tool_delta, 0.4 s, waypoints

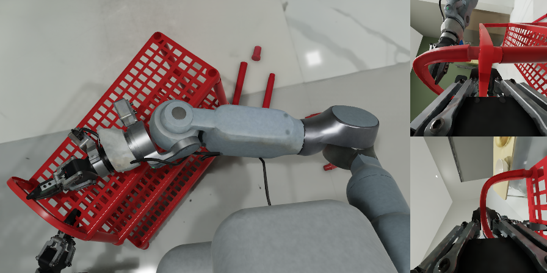R -319 878 109, -89 8 -45, 11 99 -5, 14. L -270 994 87, 38 -5 93, 16 99 -1, 18. Camera 1432, 0 97 25, 100 0 0

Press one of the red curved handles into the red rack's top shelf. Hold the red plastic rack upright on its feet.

R501515500499500500486 L500500500500500500482
